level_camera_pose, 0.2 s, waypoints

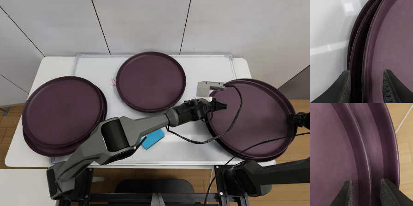R 567 644 224, -10 91 40, 97 17 -15, 25. L 230 652 303, 47 76 45, 88 -38 -28, 28. Camera 761, 0 91 42, 100 0 0
R642661306490591540597517485025 L557663326547576545588462472028

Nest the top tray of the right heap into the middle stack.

R641662307492591541598516485026 L558664327548575545587460472027
